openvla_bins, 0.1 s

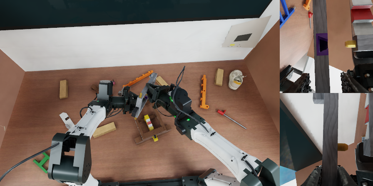R 38 -27 673, -63 -55 55, -17 78 60, 14. L 9 46 724, 98 2 22, 16 -76 -63, 37. Camera 865, -1 -48 -88

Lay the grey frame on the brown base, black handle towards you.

128 128 128 128 128 128 0 128 128 128 128 128 128 104
